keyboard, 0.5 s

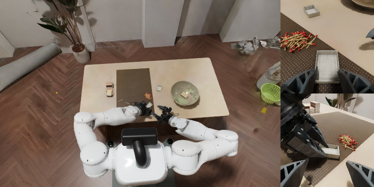R 109 1218 537, -65 39 66, 67 -12 73, 61. L 51 1247 574, 52 67 53, 71 0 -70, 32. Camera 1262, 0 87 49, 100 1 0

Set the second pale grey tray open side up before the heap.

R> d5 f10 w2 k7 e3 j1 z2 L> x3
